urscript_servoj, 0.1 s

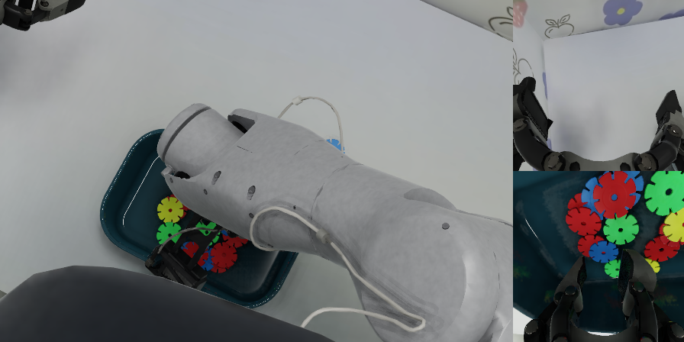R joints 6 -110 -52 -67 -52 -51 7, 297 66 27, -11 -9 -99, 33 94 -12, 37. L joints 82 -84 -117 -118 62 -34 -70, 460 349 243, 79 -20 -58, -26 -96 -3, 121. Camera 193 -10 1037, 17 7 -98, 37 -93 0
servoj([0.1109, -1.9218, -0.9028, -1.1677, -0.9122, -0.8875, 0.1280]) # right
rq_move(176) # right
servoj([1.4344, -1.4690, -2.0358, -2.0549, 1.0778, -0.5937, -1.2211]) # left
rq_move(0) # left

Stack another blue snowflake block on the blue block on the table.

servoj([0.0939, -1.9262, -0.9091, -1.1528, -0.9223, -0.8845, 0.1228]) # right
rq_move(177) # right
